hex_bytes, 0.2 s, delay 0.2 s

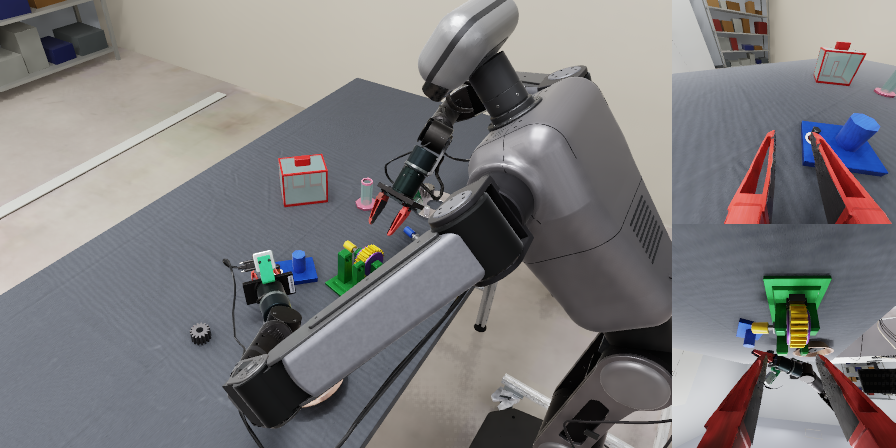R 107 768 960, -48 76 -43, 66 0 -75, 54. L -163 849 879, -26 27 93, 96 -5 28, 34. Camera 906, 0 63 78, 100 0 0

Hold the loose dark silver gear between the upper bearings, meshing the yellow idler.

8008008008008008006347F37367888617F97BE9D2
